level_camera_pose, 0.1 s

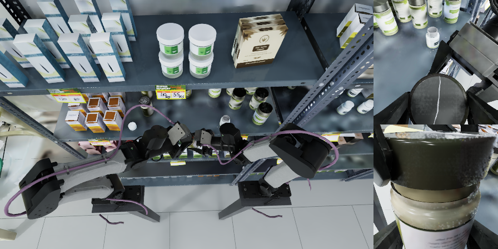R 20 807 354, -91 34 22, 15 -22 96, 57. L -7 741 342, 71 49 50, 57 0 -82, 54. Camera 905, 0 88 48, 100 0 0
R505702338409534522515478596057 L498685335571549550557500418054

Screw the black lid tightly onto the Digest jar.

R505702339409534524516477596043 L499686336571550550557501418040
